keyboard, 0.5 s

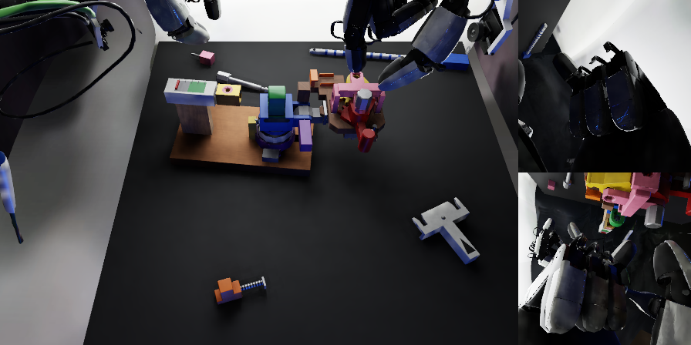R 109 318 343, -61 50 -61, 71 2 -70, 20, tips 40 95 67, 43 49 71, 23 74 4, 38 72 -10, 49 71 -26. L -79 359 486, 78 58 -22, 31 -5 95, 29, tips 34 -100 74, 34 -44 76, 17 -76 7, 31 -76 -4, 42 -80 -24. Camera 463, -2 83 56, 100 3 0

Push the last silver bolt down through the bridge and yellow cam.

R> z6 L> a15 f28 w6 i1 e1 j8 z5
